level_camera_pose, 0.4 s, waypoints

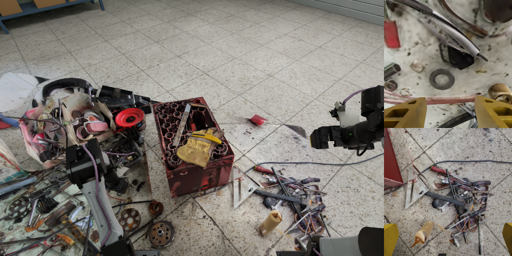R 433 518 406, 0 88 48, 100 0 0, 94. L -386 960 462, 1 100 -1, 96 -1 -27, 43. Camera 1007, -1 74 67, 100 2 0
R608630351500588548600500500094 L404740366501600499596499473043

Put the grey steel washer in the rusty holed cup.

L402749366500600499596499473044
